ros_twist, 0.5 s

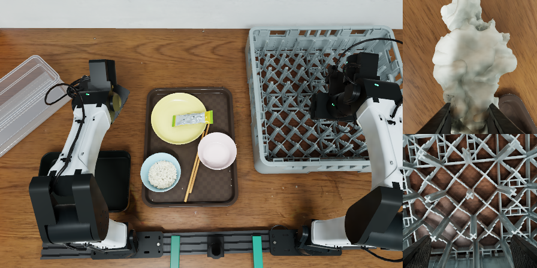R 345 -300 173, 30 1 -95, -8 -100 -3, 62. L 402 297 137, 47 18 -86, 80 -50 33, 25. Camera 9 46 907, 35 -1 -94, -1 -100 0

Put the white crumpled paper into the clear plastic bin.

right_twist: {linear: {x: -0.039, y: 0.277, z: -0.014}, angular: {x: 0.11, y: 0.29, z: 0.94}}
right_gripper: {position: 0.048}
left_twist: {linear: {x: 0.082, y: 0.258, z: 0.086}, angular: {x: -0.49, y: -0.24, z: 0.93}}
left_gripper: {position: 0.020}
